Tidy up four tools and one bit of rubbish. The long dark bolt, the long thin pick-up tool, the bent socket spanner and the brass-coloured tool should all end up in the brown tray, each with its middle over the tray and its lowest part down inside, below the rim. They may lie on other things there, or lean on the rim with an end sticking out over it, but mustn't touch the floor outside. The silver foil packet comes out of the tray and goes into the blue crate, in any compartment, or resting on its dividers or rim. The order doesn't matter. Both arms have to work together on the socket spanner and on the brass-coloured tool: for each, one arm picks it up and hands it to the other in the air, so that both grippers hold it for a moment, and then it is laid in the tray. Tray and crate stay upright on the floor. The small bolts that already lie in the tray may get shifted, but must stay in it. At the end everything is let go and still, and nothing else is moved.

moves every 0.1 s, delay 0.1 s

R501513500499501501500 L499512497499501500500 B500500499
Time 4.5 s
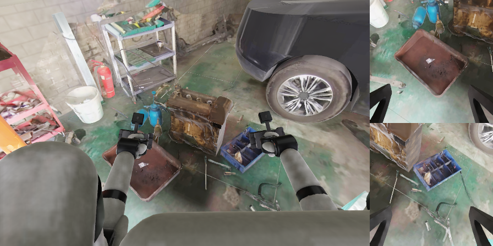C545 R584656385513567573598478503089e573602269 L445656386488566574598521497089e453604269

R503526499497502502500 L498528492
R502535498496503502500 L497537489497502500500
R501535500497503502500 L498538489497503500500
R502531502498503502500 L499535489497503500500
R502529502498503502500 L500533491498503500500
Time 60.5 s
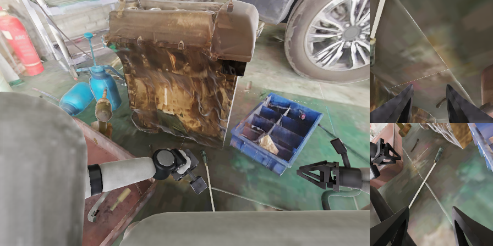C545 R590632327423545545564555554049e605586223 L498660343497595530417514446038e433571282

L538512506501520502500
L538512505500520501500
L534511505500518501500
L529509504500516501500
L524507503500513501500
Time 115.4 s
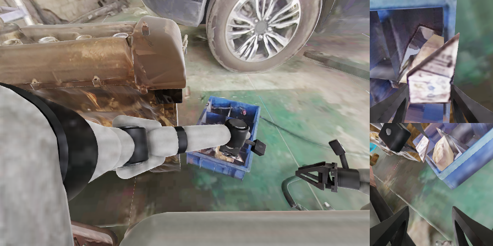C545 R586637325423545545564554555049e600590222 L538651356505598520457521412048e468571301

L500514504498497501490
L505514500497497499490
L506513499498497499490
L503508500
L503505500499499500490
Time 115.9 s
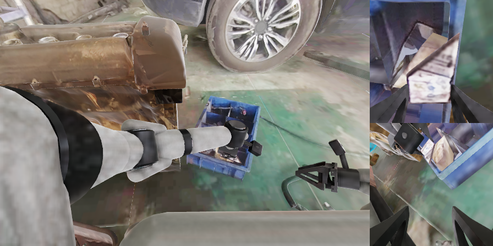C545 R586637325423545545564554555049e600590222 L537657358502598517462517409048e472573301

L503505501
L503507500499499499490
L503508499499498499490
L502508501
L503506501499499500490
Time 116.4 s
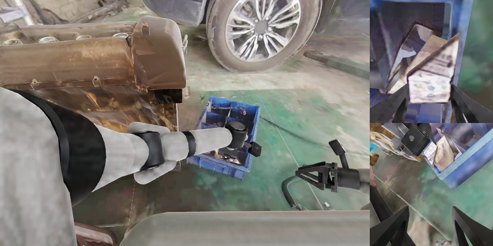C545 R586637325423545545564554555049e600590222 L538660359502599516464515408048e474574300

L503503500499499500515
L503500499500500499515
L502499499500500499513
L501500498
L501500499
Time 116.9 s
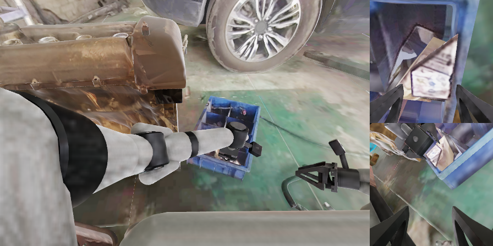C545 R586637325423545545564554555049e600590222 L539661359502599515464515408061e475574300

L502500499
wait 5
L499492500
L499485500
L498476495502500499507
L491471492504500500507
L486472486505500499510
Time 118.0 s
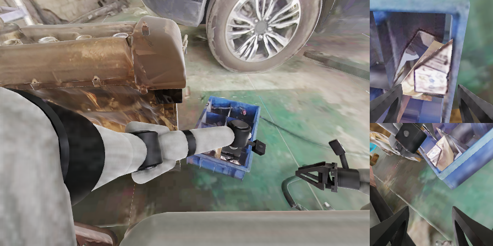C545 R586637325423545545564554555049e600590222 L540653356506598518464519409067e470573300

L482474484506499498507
L481475482506499498510
L481475482506499498507
L488484491504499499500
L493495499
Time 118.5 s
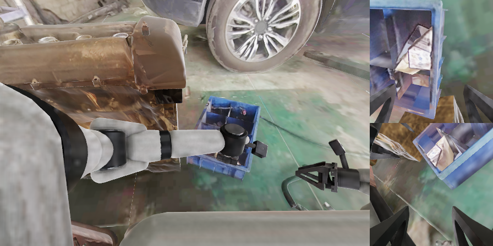C545 R586637325423545545564554555049e600590222 L535641347511596526465529411079e456570299

L495499501
L497498501
L497498501
L498499500
hold
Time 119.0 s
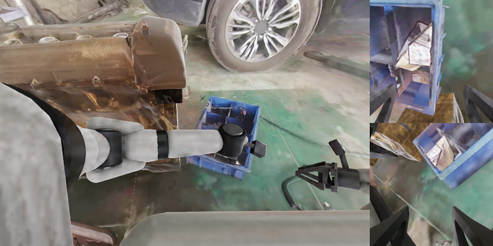C545 R586637325423545545564554555049e600590222 L534641347510596527466529410079e455569299

hold
hold
hold
hold
hold
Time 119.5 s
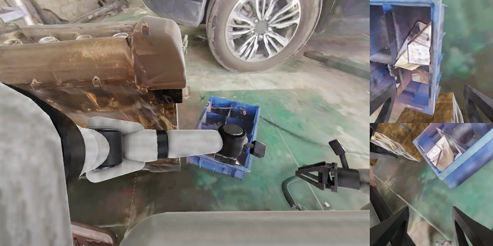C545 R586637325423545545564554555049e600590222 L533641347510596527466529410079e455569299

hold
hold
hold
hold
hold
